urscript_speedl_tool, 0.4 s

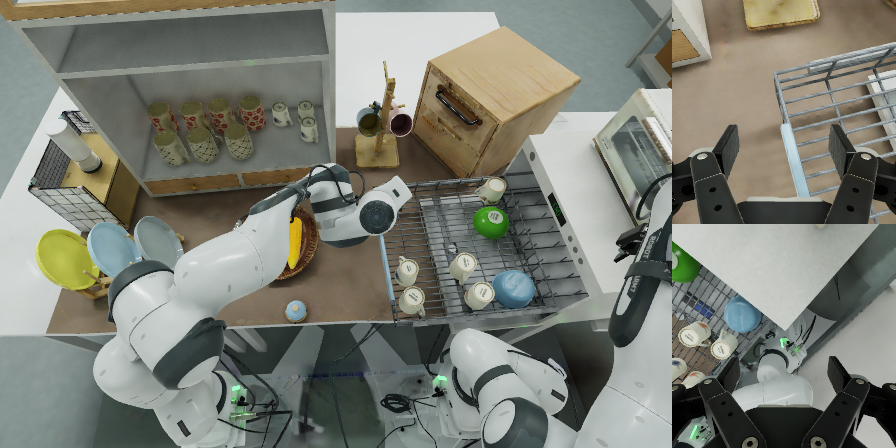R 591 659 254, 0 100 -1, 72 -1 -70, 88. L 117 886 572, 10 78 62, 99 0 -15, 71. Camera 1090, 0 87 49, 100 0 0

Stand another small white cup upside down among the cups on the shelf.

speedl(in_tool([0.000, 0.000, 0.000, 0.00, 0.00, 0.00]), a=5) # right
rq_move(0) # right
speedl(in_tool([-0.136, 0.224, -0.131, 0.12, 0.02, -0.13]), a=5) # left
rq_move(52) # left
